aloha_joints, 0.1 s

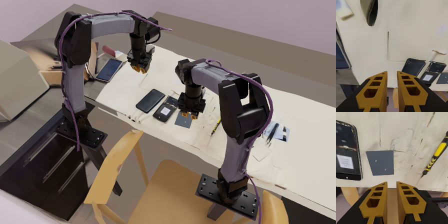R joints 45 103 74 -63 0 43, 219 -84 68, -2 -2 -100, 5 -100 2, 13. L joints -18 110 90 -70 0 -22, 341 196 96, 0 0 -100, 5 -100 0, 14. Camera -275 -204 798, 53 23 -82, 40 -92 0
[-0.321, 1.919, 1.565, -1.218, 0.000, -0.376, 0.15, 0.794, 1.792, 1.290, -1.096, -0.005, 0.747, 0.14]

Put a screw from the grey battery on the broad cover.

[-0.168, 1.843, 1.542, -1.276, -0.006, -0.164, 0.14, 0.826, 1.862, 1.259, -0.973, -0.006, 0.822, 0.14]
